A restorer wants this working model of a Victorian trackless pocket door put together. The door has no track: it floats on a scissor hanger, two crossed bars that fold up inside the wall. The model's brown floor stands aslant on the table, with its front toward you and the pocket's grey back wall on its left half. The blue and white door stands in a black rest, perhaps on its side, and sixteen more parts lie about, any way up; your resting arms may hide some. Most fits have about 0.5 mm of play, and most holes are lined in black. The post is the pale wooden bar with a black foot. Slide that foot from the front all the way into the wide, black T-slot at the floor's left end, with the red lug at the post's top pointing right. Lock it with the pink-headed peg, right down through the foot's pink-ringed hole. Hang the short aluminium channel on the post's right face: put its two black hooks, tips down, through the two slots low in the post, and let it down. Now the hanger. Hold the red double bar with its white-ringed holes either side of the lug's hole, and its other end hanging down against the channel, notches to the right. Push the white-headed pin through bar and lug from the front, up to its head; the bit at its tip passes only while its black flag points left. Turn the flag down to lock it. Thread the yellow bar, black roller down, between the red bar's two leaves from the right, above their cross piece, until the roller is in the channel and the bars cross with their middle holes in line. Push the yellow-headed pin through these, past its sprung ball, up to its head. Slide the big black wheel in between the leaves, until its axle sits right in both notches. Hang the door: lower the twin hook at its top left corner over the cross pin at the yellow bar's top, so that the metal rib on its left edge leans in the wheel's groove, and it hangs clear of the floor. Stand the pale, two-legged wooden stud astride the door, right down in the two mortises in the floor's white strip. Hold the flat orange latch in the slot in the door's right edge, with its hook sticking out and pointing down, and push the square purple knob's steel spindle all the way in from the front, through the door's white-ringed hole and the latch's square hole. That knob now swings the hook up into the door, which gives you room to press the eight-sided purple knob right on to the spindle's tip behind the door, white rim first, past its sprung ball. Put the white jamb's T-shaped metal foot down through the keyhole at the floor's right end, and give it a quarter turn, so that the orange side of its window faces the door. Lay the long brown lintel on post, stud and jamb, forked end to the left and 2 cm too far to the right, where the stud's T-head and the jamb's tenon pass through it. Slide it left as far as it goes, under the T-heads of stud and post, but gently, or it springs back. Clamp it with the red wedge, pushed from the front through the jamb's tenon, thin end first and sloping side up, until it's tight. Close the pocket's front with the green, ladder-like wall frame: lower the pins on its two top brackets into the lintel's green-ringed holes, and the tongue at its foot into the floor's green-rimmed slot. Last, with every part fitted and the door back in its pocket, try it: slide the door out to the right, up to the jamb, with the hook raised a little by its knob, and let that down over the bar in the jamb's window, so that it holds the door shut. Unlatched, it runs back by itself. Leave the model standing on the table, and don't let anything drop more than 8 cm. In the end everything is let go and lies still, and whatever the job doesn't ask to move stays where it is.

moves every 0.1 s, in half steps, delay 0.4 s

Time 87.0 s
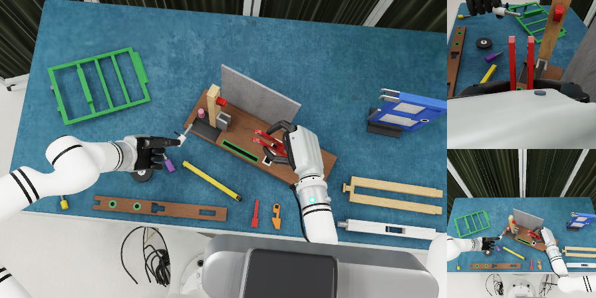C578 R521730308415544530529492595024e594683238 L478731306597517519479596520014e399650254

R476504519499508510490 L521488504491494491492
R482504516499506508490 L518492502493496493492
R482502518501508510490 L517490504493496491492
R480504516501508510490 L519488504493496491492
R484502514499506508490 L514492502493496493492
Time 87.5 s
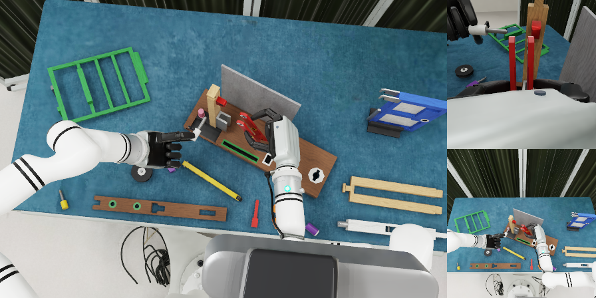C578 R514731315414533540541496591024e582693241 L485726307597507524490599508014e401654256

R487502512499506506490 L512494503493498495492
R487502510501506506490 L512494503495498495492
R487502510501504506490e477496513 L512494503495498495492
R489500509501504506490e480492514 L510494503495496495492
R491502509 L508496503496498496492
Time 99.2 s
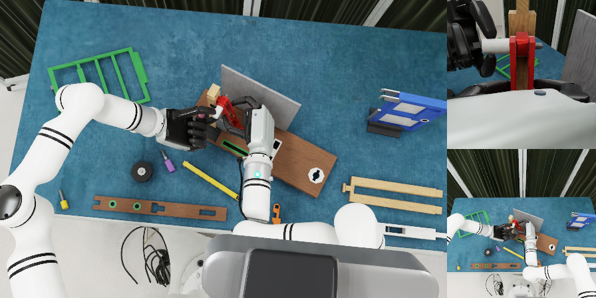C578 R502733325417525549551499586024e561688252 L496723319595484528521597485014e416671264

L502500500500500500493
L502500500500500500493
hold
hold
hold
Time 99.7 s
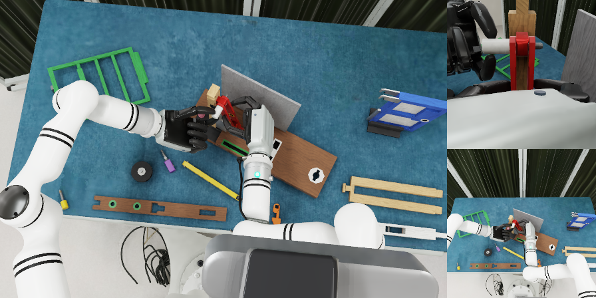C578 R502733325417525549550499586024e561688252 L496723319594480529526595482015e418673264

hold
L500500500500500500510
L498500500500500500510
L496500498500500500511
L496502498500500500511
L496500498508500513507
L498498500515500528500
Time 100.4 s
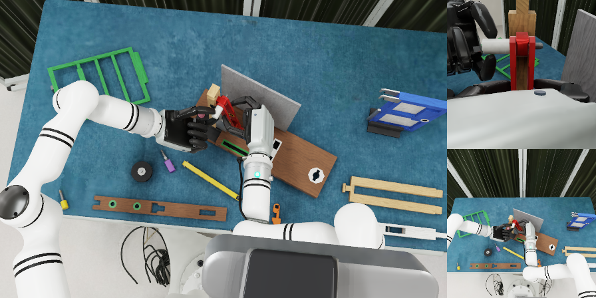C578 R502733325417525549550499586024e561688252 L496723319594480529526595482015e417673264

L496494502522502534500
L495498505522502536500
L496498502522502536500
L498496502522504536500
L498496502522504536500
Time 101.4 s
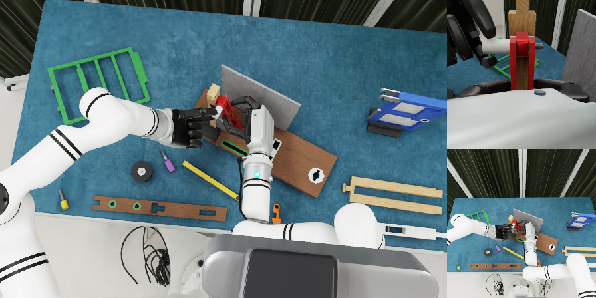C578 R502733325417525549550499586024e561688252 L495724319594517530480598507023e417654266

L498496500521502538500
L500496498521504538500
L500498498521504538500
L500500496518504536500
L500500498518502536500
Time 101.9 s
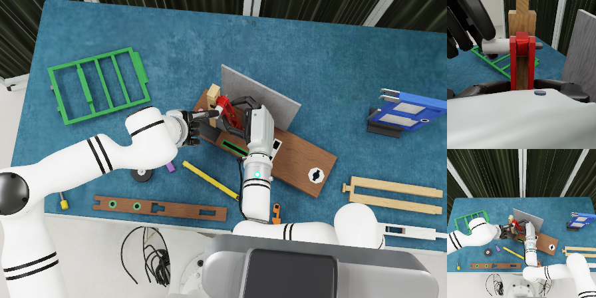C578 R502733325417525549550499586024e561688252 L495723319585539535451584523023e429644268

L500498500521500538500
L502498498521502538500
L500498498518502536500
L498498498518500536500
L500498498520500536500
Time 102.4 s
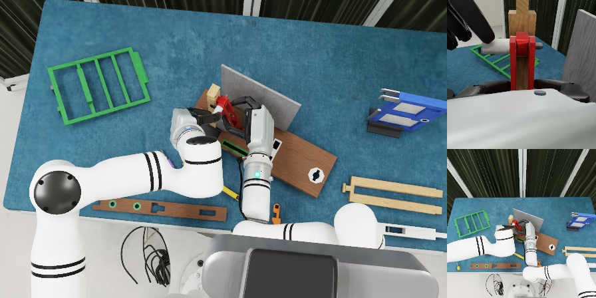C578 R502733325417525549550499586024e561688252 L495723319570557543429560536023e448641268

L502500498513502523500
L500498498505502509500
L494496503
L496498500
hold
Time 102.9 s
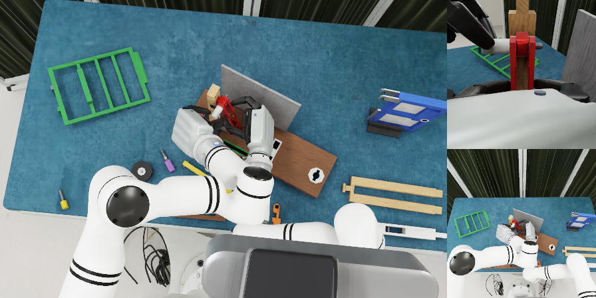C578 R502733325417525549550499586024e561688252 L496723319553567551416533544023e465644265

hold
L498500502498498498493
L500502502498498496493
L502502502498498496493
hold
L500500502500500500492
L500500500500500500494
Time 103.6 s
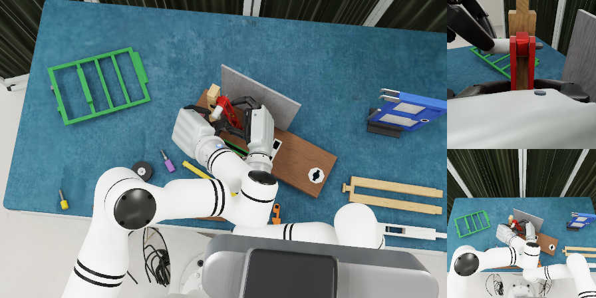C578 R502733325417525549550499586024e561688252 L495723319553567552416532544023e466645265

hold
hold
hold
hold
L498500500493500489500
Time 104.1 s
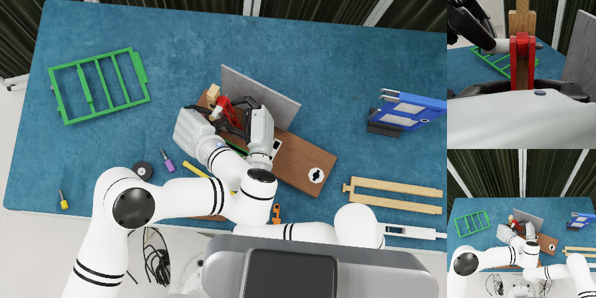C578 R502733325417525549550499586024e561688252 L496723319554567552416533544014e464644266

L498500500487500479500
L498500500485500474500
L498500500485500472500
L498500500483498472500
L500500500483498472500
L498500500485498472500
L498500500485500472500
L498500500485500472500
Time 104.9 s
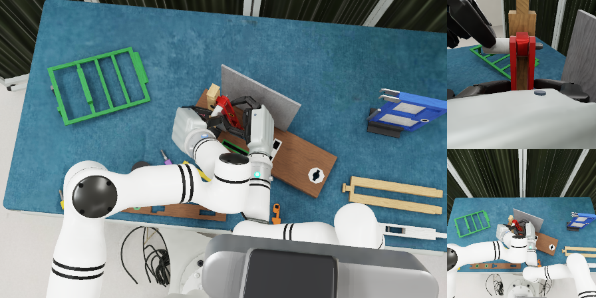C578 R502733325417525549550499586024e561688252 L496723319567560543426555539014e451642268

L498502500485498472500
L500502500483498472500
L498500500483498472500
L498500498485498472500
L498502498485498472500
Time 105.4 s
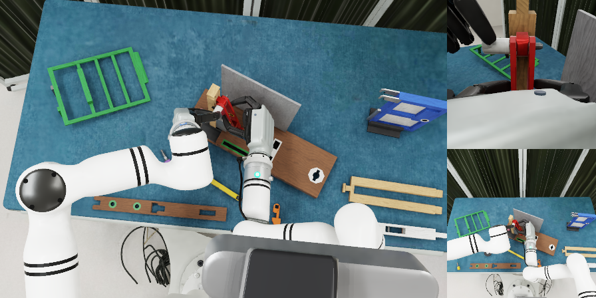C578 R502733325417525549551499586024e561688252 L496723319581547536442576530014e436644269

L500502500483498472500
L500502500483498472500
L500502500483498472500
L500502500485498472500
L500502498485498472500
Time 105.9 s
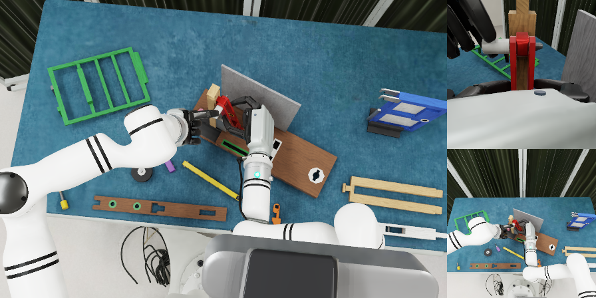C578 R502733325417525549550499586024e561688252 L496723319590531530462591518014e423649268

L500502498483498472500
L500502500483498472500
L500502498483498472500
L500502498490498483500
L500502498495498495500
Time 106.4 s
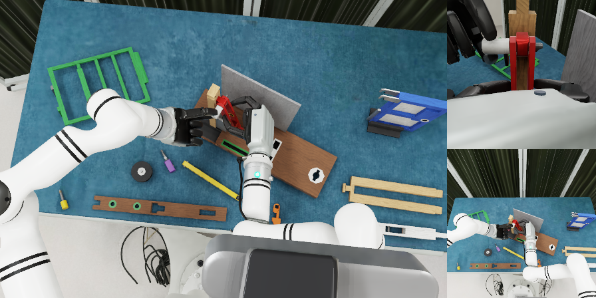C578 R502733325417525549550499586024e561688252 L496723319595512527486599506014e416658266

hold
hold
R500500500500500498514
R500500500500500498506
R500500500500500500505
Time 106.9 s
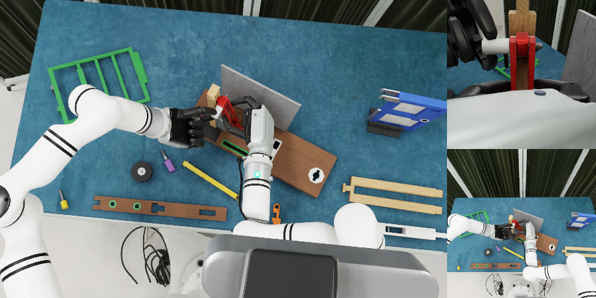C578 R502733325417525549550499586024e561688252 L496723319596502528498600498014e414664265

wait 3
R502500500500500500511 L498500500500500500514
R502498498500500500511 L498500498500500500514
R504498498500500500516 L496500498500500502513
R506494499502500500514 L496498500500500500512
R516490496502500500508 L486496502502500500507
R519488494 L480494500
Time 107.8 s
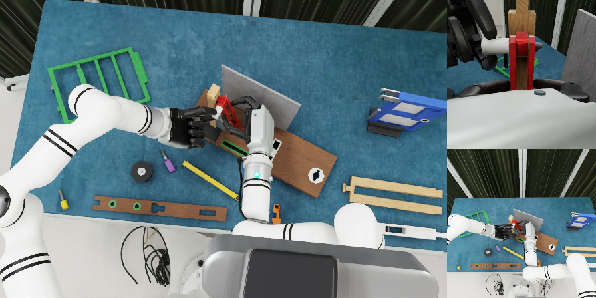C578 R502734324417526549550499586027e561688252 L496723319596503528498600498015e414664264

R522486495 L480492500
R514488498e505486505 L490492503
R512488501e503486506 L492492503
R514490498 L490492501
R516488496 L486492502
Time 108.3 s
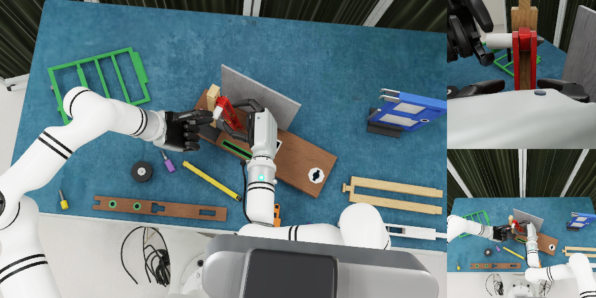C578 R505734322416526548550500587038e563687252 L493724317596504527497600497023e412664263

R518488496 L486492502
R512488499 L490492501
R508490503 L496492504
R504492504 L500492504
R502492504 L501492506
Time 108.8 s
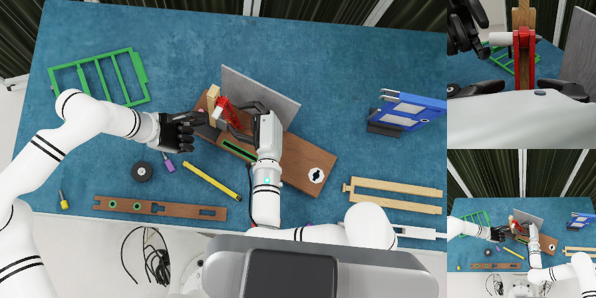C578 R507733321416526548550500587038e565685253 L490724317596504527497600497024e409664262

R502492504 L503492506
R502492504 L501492506
R502492504 L501492506
R502492504 L501492506
R502492504 L501492506
R502494502 L501492506
R500496500 L502494504
L502496504
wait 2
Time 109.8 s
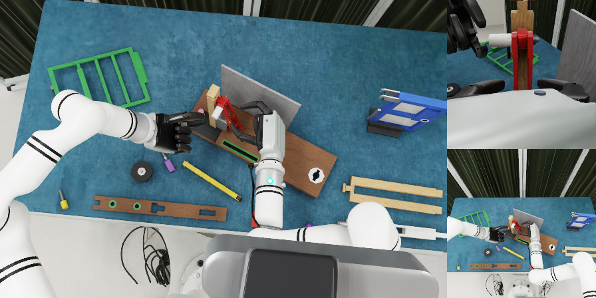C578 R509732321416526549550499587038e566685253 L489724317596503527497600498024e408664261

hold
R506484481503486494500 L497508488511510505500
R511472460507472487500 L489518475520522512500
R521464459508468483500 L482526470524526515500
R520464461506466483500 L483526472524524515500
R514462466504466485496 L487526473526524515500
R512462468504466485500 L489526475526524515500
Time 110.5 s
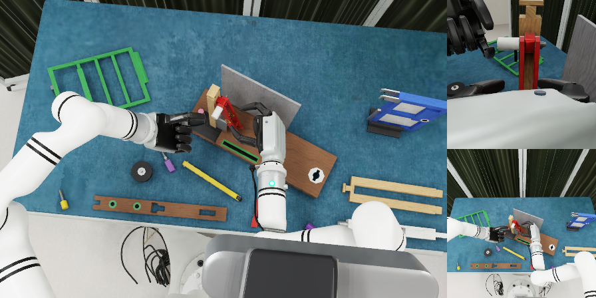C578 R509729317413528541541496591038e571680252 L489725314598505520494600505024e407664260

R507460475503464488500 L493526477526524515500
R506460481499464488500 L495526476524524515500
R506462485498464486500 L498526480524526517500
R502464484498464486500 L502526482526526517500
R502470482496464484500 L506524485526524517500
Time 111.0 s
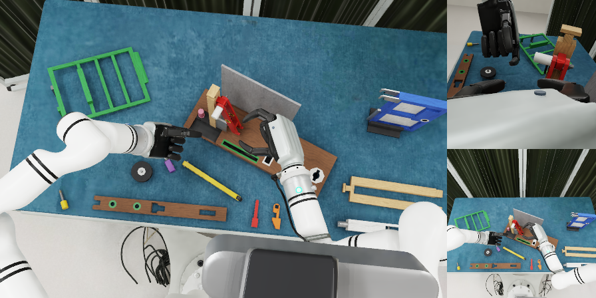C578 R511719308408536514511489599038e585662249 L486730307599515500486594530024e403664258

R502474480496464482500 L511524487526524517500
R502482470496464482495 L513524488526526519500
R503490459496466480495 L515524488524526519500
R502500447494466481500 L513524490524526517500
R499502440494466483500 L509526491524526517500
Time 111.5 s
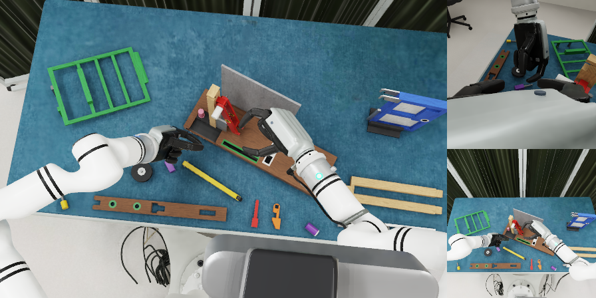C578 R510711302412545483478494597038e592642242 L487736303594531485481583553024e403663258

R495506440495464489500e520502480 L507528491524526517500
R489504445495464495500e496494500 L505528491524526517500
R496506468500476496500 L501530490524528515500
R500506486504488496500 L499530488524528513500
R502502502 L498530486524528513500
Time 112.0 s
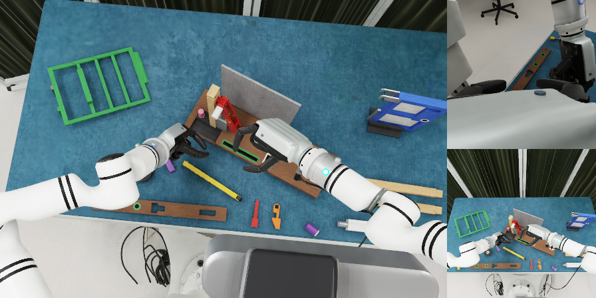C578 R508708289426550455450504587035e596635235 L490742301583549474484566574024e406665260

L496530484524528513500
L498530482523528511500
L498532480522528512500
L500532480523530511500
L500530480523530511500
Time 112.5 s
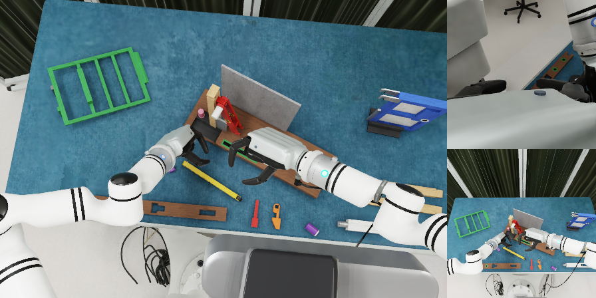C578 R507709284432551447441505581034e595634235 L490749299568566468497547588024e407670260

L503530477523528511500
L505530477523528511500
L507532475523528511500
L509532477523528511500
L513530476525528511500
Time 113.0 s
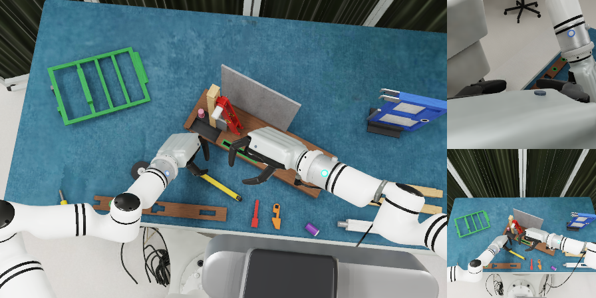C578 R507709285432551448442505581034e595634235 L489756295553579468516528595024e406677256

L516530478525528511500
L516528478521524510500
L514524480519520508500
L512520482515518506500
L507514489508510503500
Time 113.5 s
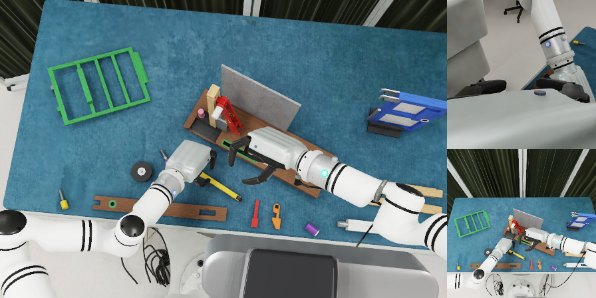C578 R507709285432551448442505581034e595634235 L492764290537590476537509592024e406686252

L507510493506508503500
L507512491509510505500
L509512489509512505500
L509512487508510503500
L509512489508510503500
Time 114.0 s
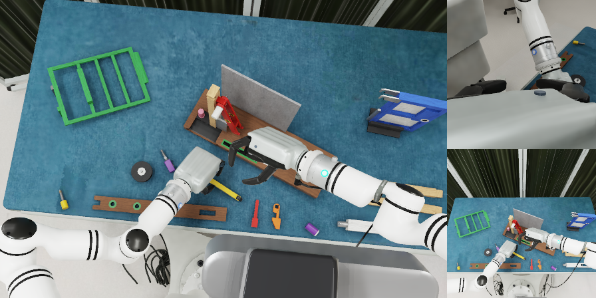C578 R507709285432551448442505581034e595634235 L494768288530594483548501588024e407691249

L507510489506508503500
L503506494504504502500
L502504496
hold
hold
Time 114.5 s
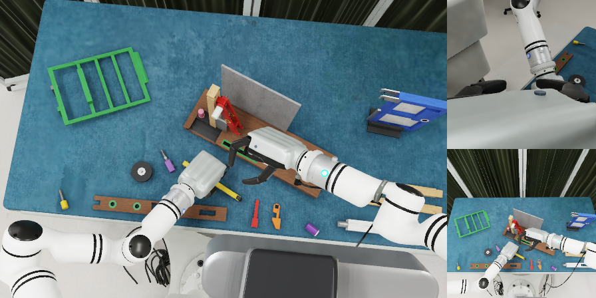C578 R507709285432551448442505581034e595634235 L496770286525596488555496583024e408693248

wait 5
L502512498498500502500
L506520497
L509522495496500502500
L507512495
L505510495
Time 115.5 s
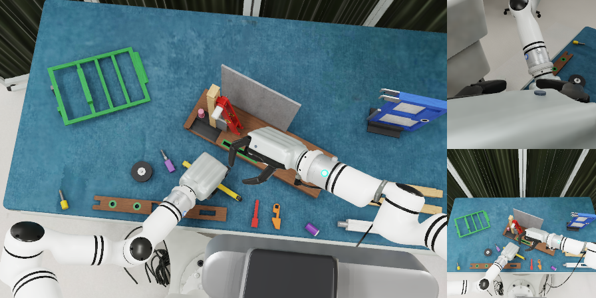C578 R507709285432551448442505581034e595634235 L496771286525596489555496583024e409694248

L506514497
L507514495
L505510495
L504508496498502500489
L502508498498502500489
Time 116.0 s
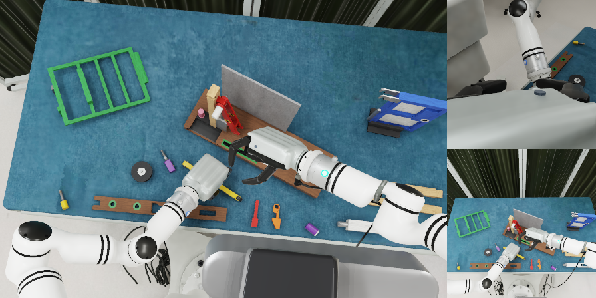C578 R507709285432551448442505581034e595634235 L497775285524596487555498584024e411696248

L502506498500500500492
L504504498
L502502498500500500486
L500500500500500500488
L500500500500500500494
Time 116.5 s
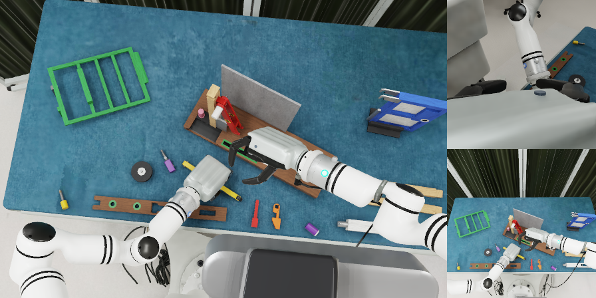C578 R507709285432551448442505581034e595634235 L498777285523596487555498583017e412697248

L500500500500500500494
L500500502500500500494
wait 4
L500484500
L500470500
L500460502
L498460504
L498476504
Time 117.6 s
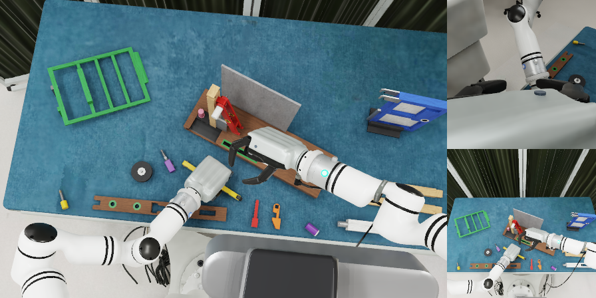C578 R507709285432551448442505581034e595634235 L498777284523596486555499583012e412697248

L498490504
hold
hold
hold
L494488501510514501494
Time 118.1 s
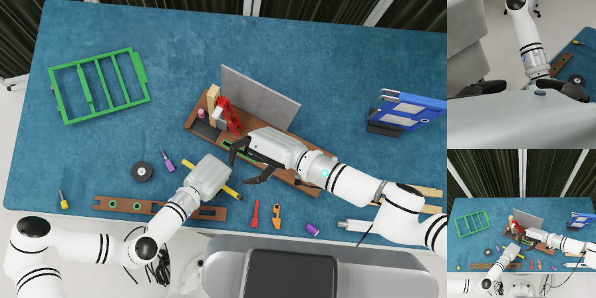C578 R507709285432551448442505581034e595634235 L498771284524596486555498583012e410693250

L490480497520526500494
L483478494522532499494
L483480492522534501494
L481480494524532501494
L483480492524532501494
L481482492527532503494
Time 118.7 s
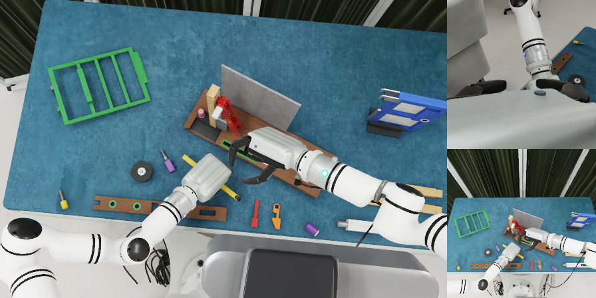C578 R507709285432551448442505581034e595634235 L497767284524597493566489574012e406691249

L481480494527534503494
L481480492527534503494
L484478498529534503494
L485478496526534501494
L485476496526534501494
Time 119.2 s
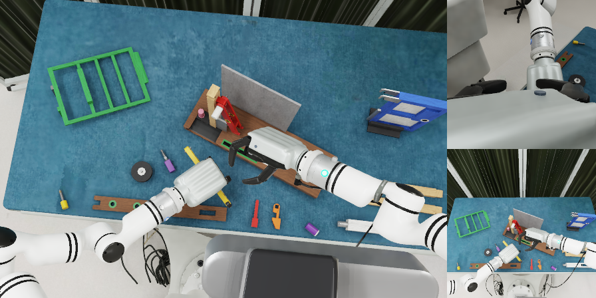C578 R507709285432551448442505581034e595634235 L494761282524597506583476550012e399685247

L487476493526532501494
L487476493524532499494
L487476491524532499494
L485476494524534501494
L487476491524534499494
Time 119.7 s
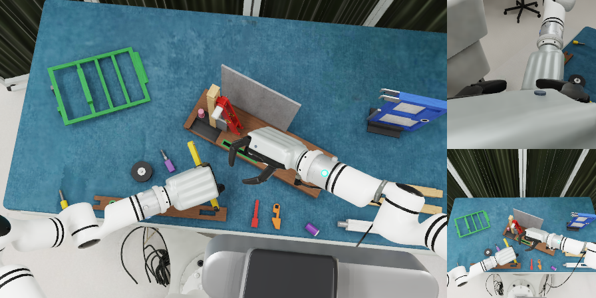C578 R507709285432551448442505581034e595634235 L490755282527594520593469518011e400676252

L487476493524532499494
L487476489522532499494
L485476492524532499494
L485478492524534499494
L487478491522534499494
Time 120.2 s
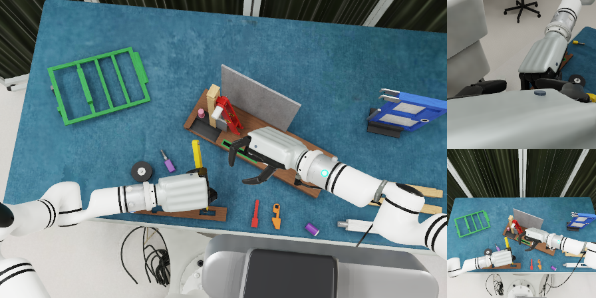C578 R507709285432551448442505581034e595634235 L487749280535588531594468485011e403671257

L489476491522532499494
L489476489522532499494
L485478492522532501494
L485478492522532501494
L485476492524532499494
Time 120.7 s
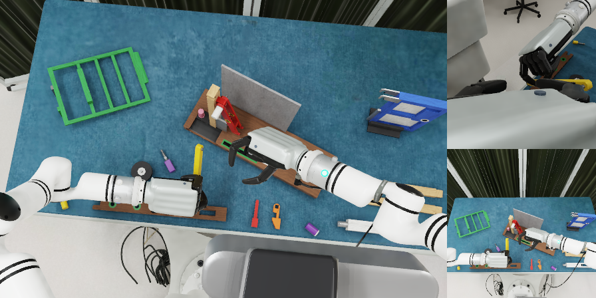C578 R507709285432551448442505581034e595634235 L483743279546581537585474454011e407668260

L485476492524532499494
L485476492522532499494
L487476493522532501494
R476504515501506506500 L491488495512520501494
R455506527501512510500 L496496496502508502494
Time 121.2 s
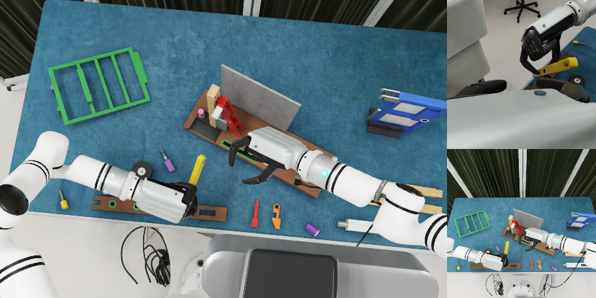C578 R507709285432551448442505581034e595635236 L480737278556573539568486428011e411665263

R456504517495510513500 L500502496
R460502501493502507500
R463506494498496498500
R463502492498496496500
R469502492498496498500
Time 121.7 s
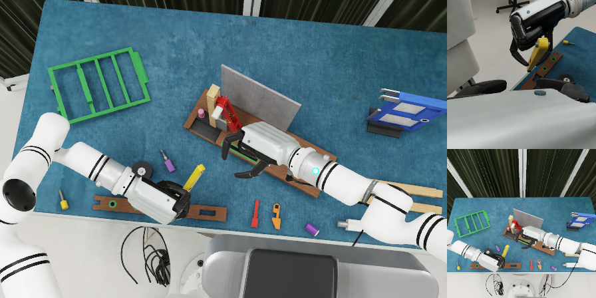C578 R501710288427549452446502584034e596640238 L478734277562569538557494418012e414663265

R475502493498496498500
R481504494
R484504498498498498500
R483502496
R483502496500498498500
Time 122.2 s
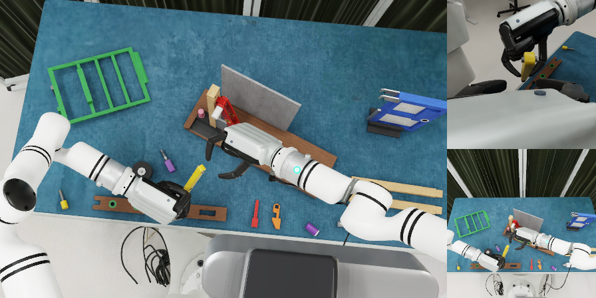C578 R494711287430550449443504582034e593643241 L478734277562569537557494418012e414663265

R485502496
R489500495
R496500496
R498502496
R498502496
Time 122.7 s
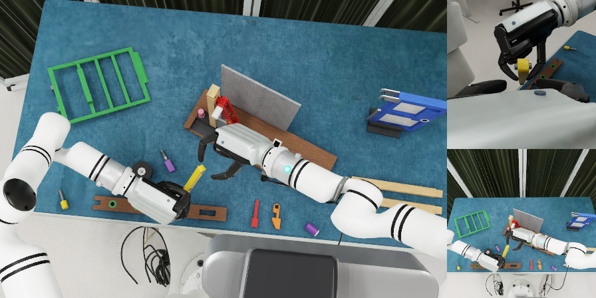C578 R491712287431551448442505582034e590642243 L478734277562569537557494418012e414663265

R498500496
R498500496
R498500496
hold
hold
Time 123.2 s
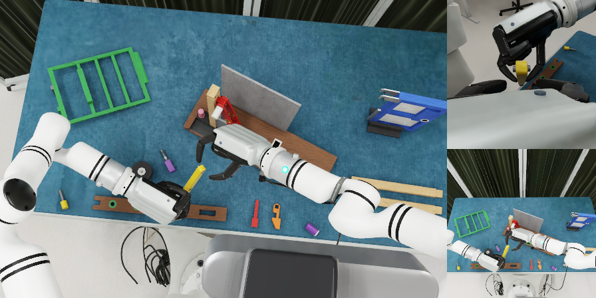C578 R490712287431551448442505581034e589642244 L478734277562569537557494418012e414663265

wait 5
R491504493502494500500
R484508488504492502500
R484510488504494502500
R491506493
R491504493
R491506493500498502500
R489508491
R494506497
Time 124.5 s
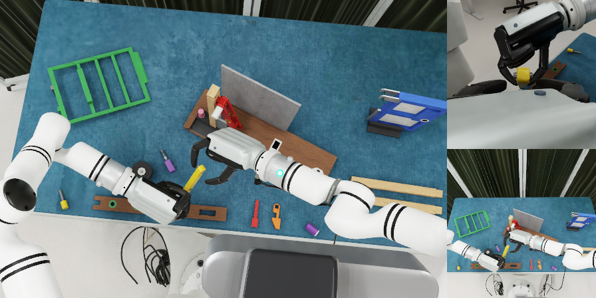C578 R487713285433552447439503579034e588643245 L478734277562569537557494418012e414663265

R496502498500500500487
R496504496500500500487
R496504496500500500492
R496502496
R498500498500500500486
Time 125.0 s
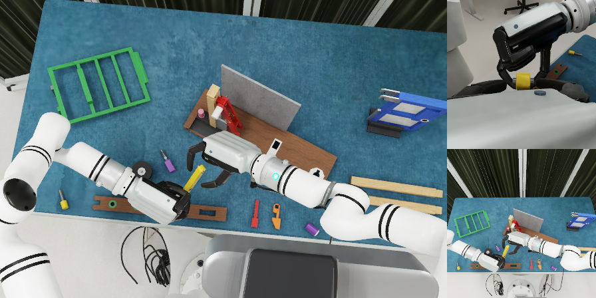C578 R486714283434552446438502578026e587644246 L478734277562569537557494418012e414663265

R498500498500500500488
R500500500500500500495
R500500500500500500495
R500500500500500500495
hold
